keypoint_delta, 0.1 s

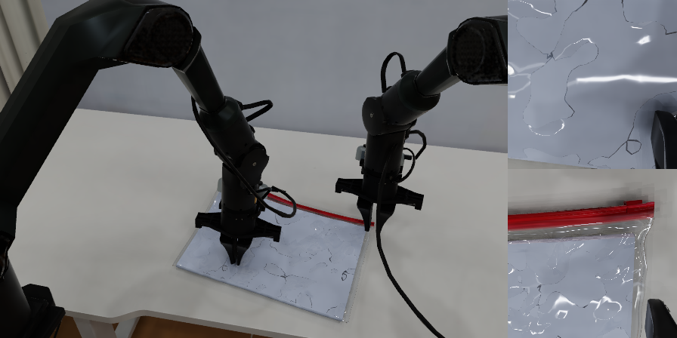R 217 579 566, 4 100 -5, 93 -6 -37, 11. L -31 614 522, -6 100 -6, 98 5 -21, 0. Camera 635, 0 62 78, 100 0 0

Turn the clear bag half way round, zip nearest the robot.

R480495464509501498500500499 L496507503499500500499499500
